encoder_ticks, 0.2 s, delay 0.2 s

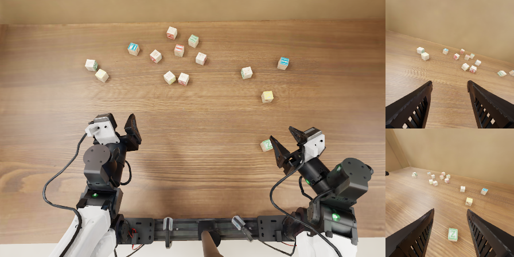R joints -18 24 7 -4 -43 -14, 241 -207 168, 86 43 -27, 44 -90 -2, 58. L joints -4 55 5 33 -3 -15, 303 235 143, 96 -2 -29, 5 -97 25, 59. Camera 65 30 786, 31 0 -95, -2 -100 -1
1844,2323,2130,1997,1563,1891,58,2000,2672,2101,2422,2013,1873,59

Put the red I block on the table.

1782,2508,2242,1874,1410,1614,58,1958,2879,2228,2485,1994,1890,58
